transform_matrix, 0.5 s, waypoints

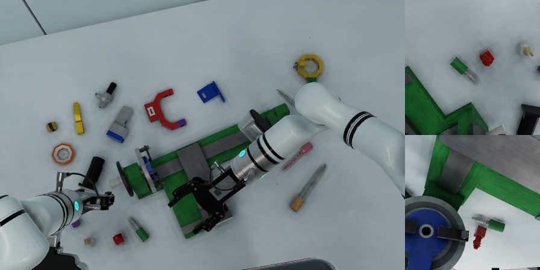R 231 46 105, -26 80 -54, -84 -47 -29, 62. L 304 205 138, 25 -16 -96, 37 93 -6, 45. Camera 112 49 1063, 26 -7 -96, -26 -97 0
right matrix: 0.483 -0.836 -0.261 0.231 -0.372 -0.466 0.803 0.046 -0.792 -0.291 -0.536 0.105; gripper: 0.062
left matrix: -0.895 0.370 0.250 0.304 0.339 0.927 -0.159 0.205 -0.291 -0.058 -0.955 0.138; gripper: 0.045

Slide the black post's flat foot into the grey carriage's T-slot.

left matrix: -0.799 0.488 0.352 0.328 0.435 0.873 -0.221 0.231 -0.415 -0.023 -0.910 0.106; gripper: 0.046
